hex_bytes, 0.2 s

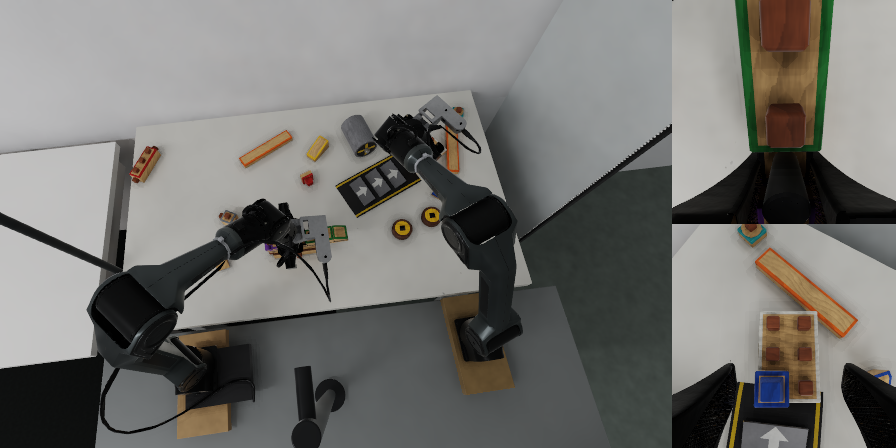R 204 805 535, 40 86 31, 61 0 -79, 81. L -115 825 285, 8 98 16, 15 15 -98, 31. Camera 908, -2 93 37, 100 2 0

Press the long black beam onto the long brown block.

80080080080080080022F801800800800800800FFF
